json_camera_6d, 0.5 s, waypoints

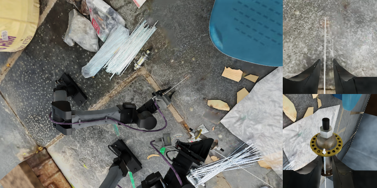R 233 163 567, 54 -83 14, -9 -22 -97, 16. L 138 -17 752, 79 -61 6, 62 79 -5, 23. Camera 758, -35 22 -91
{"right": {"position": [0.233, 0.163, 0.567], "rotation": [-0.838, -0.511, 0.192, -0.087, -0.222, -0.971], "gripper": 0.016}, "left": {"position": [0.138, -0.017, 0.752], "rotation": [0.012, -0.079, -0.997, 0.617, 0.785, -0.055], "gripper": 0.023}}

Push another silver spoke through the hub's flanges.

{"right": {"position": [0.233, 0.163, 0.568], "rotation": [-0.836, -0.514, 0.192, -0.086, -0.223, -0.971], "gripper": 0.000}, "left": {"position": [0.136, -0.020, 0.758], "rotation": [0.024, -0.074, -0.997, 0.609, 0.792, -0.044], "gripper": 0.024}}
